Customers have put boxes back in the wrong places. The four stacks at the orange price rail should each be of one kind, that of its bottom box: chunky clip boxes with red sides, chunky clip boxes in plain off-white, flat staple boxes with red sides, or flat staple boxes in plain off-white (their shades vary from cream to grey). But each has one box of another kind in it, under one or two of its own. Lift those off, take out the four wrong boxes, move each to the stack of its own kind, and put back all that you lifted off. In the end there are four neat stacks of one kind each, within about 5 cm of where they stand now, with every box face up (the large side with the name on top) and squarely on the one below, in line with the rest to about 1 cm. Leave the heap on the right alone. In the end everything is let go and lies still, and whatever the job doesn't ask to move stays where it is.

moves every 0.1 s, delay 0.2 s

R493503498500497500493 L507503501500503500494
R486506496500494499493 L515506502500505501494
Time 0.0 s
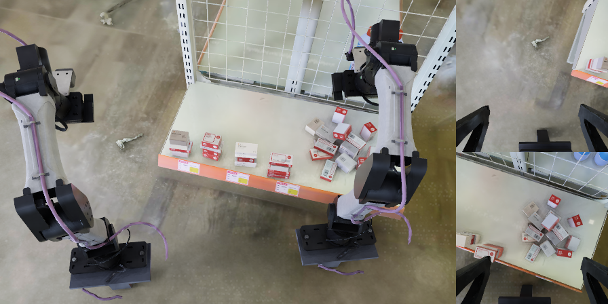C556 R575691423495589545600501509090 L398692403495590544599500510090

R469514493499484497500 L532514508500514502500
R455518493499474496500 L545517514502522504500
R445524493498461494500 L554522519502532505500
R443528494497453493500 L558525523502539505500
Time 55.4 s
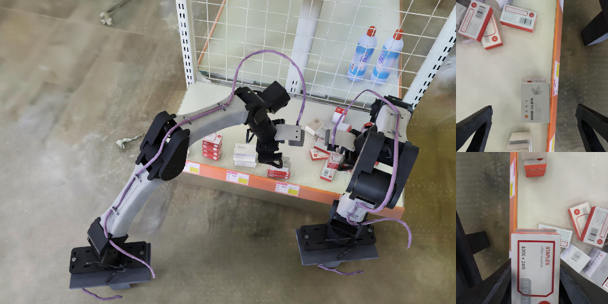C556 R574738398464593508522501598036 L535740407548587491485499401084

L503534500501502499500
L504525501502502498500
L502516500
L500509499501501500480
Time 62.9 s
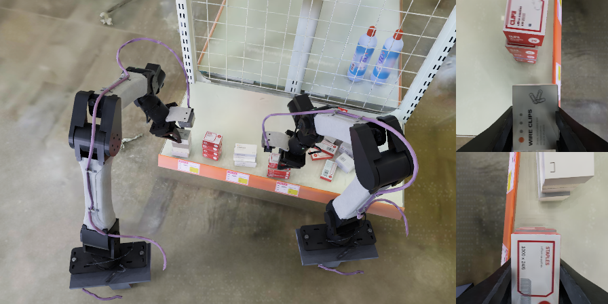C556 R534752407463593505515500599036 L460745426549587489481499402035

R501491500500501500525 L499489500501499501527
R500481500 L499480499
R501468494 L497465492500500501500
R501457490499501500500 L495453485499501501500
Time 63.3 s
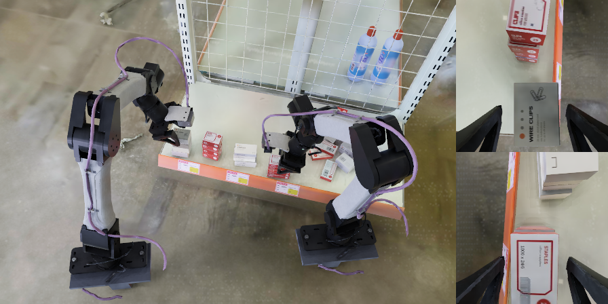C556 R534752406464593504515501599062 L459744426549587490483499402064

R500450480498501499500 L494451479498501501500
R500450469496501498500 L492455473497501502500
R498462474497500498527 L494471480497501501526
R498474483498500499527 L497484489498501501526
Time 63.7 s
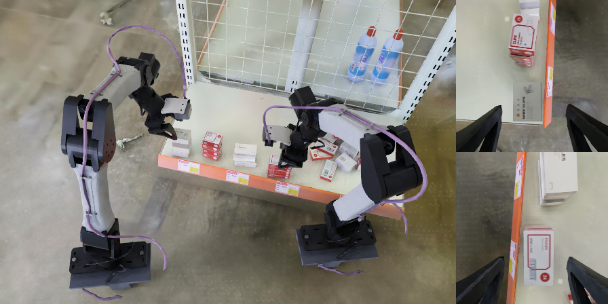C556 R533740404463593506516500599062 L458730423550586492483500401064

R500487492498501499514 L499494497499501501514
R501493497 L500498500
R501493499
R500493500 L500498501
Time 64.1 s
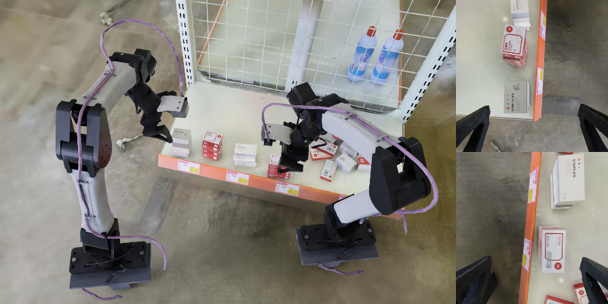C556 R532733399463593504515501599088 L457725419549587491483499401089

R500493501 L500498501
R500492501 L500498501
R500493501
R500495501
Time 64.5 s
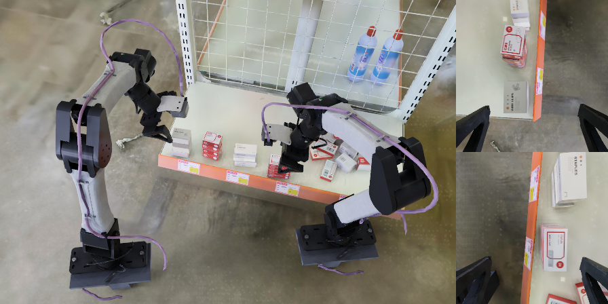C556 R532733399464593504516502599088 L457725419549587491483499401089

R500498500 L500502500
L500503500
L500503500
L500503501
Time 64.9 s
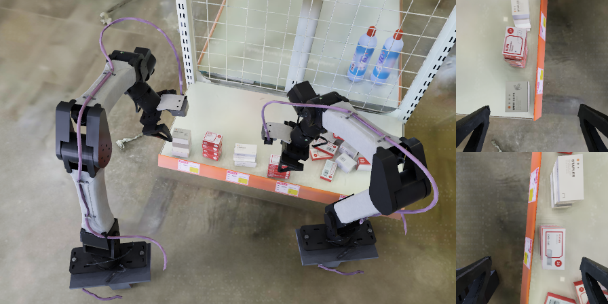C556 R532732399464593504516502599088 L457724419549587491483499401089

L500503501
L500503501
L501503500
L501503500
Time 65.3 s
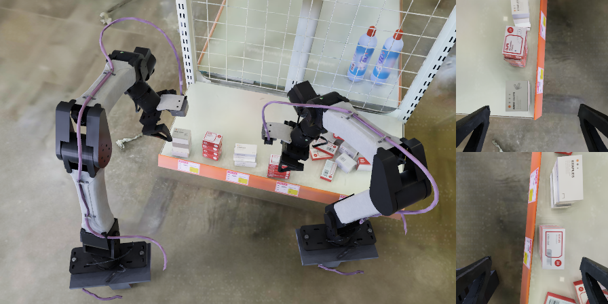C556 R532732399464593504516501599088 L457724419549587491483499401089

hold
hold
hold
hold
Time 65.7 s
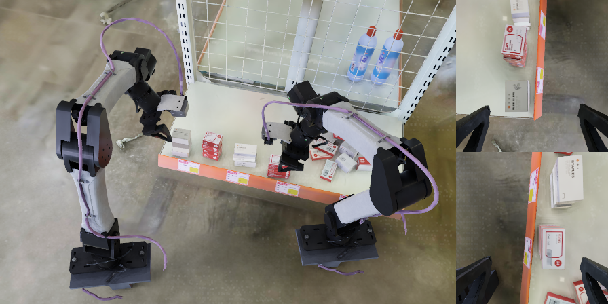C556 R532732399464593504516501599088 L457724419549587490483499402089

hold
hold
hold
hold
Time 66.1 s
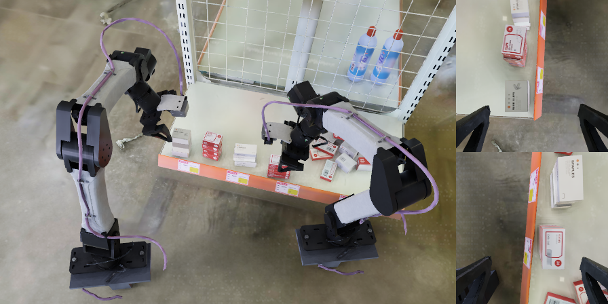C556 R532732399464593504516501599088 L457724419549587490483499402089

hold
hold
hold
hold
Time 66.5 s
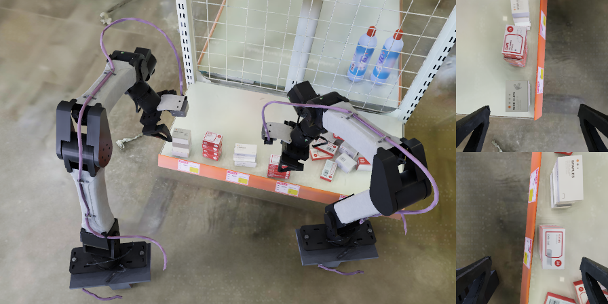C556 R532732399464593504516501599088 L457724419549587491483499401089

hold
hold
hold
hold
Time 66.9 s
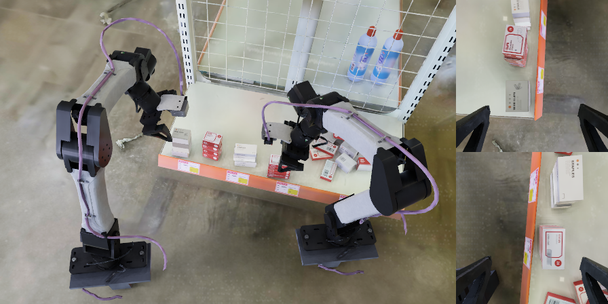C556 R532732399464593504516501599088 L457724419549587491483499401089

done
